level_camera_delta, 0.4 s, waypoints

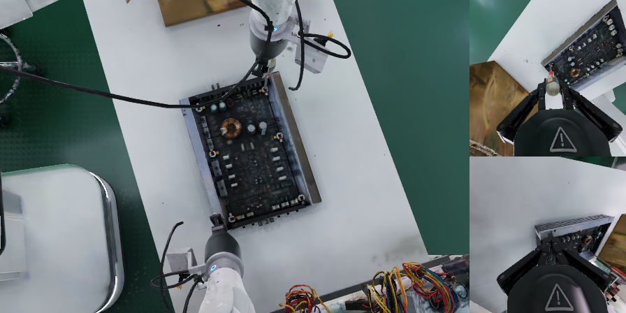R -30 1289 69, -5 91 41, -26 -41 87, 0. L 69 1143 389, 3 100 2, -38 3 -93, 28. Camera 1354, 0 99 17, 100 0 0

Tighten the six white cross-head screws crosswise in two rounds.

R498503498500500500500 L496506500500506500472
